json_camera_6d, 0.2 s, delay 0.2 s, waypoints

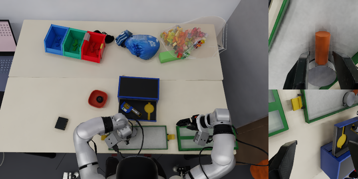R 216 159 885, -59 28 76, -80 -30 -52, 63. L -43 225 976, -1 38 93, -52 -79 31, 28. Camera 1018, 2 -37 -93
{"right": {"position": [0.216, 0.159, 0.885], "rotation": [-0.084, 0.912, -0.402, -0.802, -0.301, -0.516], "gripper": 0.063}, "left": {"position": [-0.043, 0.225, 0.976], "rotation": [-0.852, 0.480, -0.207, -0.523, -0.792, 0.315], "gripper": 0.028}}

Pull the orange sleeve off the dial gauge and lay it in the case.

{"right": {"position": [0.216, 0.158, 0.886], "rotation": [-0.082, 0.910, -0.406, -0.801, -0.302, -0.517], "gripper": 0.065}, "left": {"position": [-0.042, 0.227, 0.984], "rotation": [-0.844, 0.495, -0.205, -0.536, -0.786, 0.308], "gripper": 0.027}}
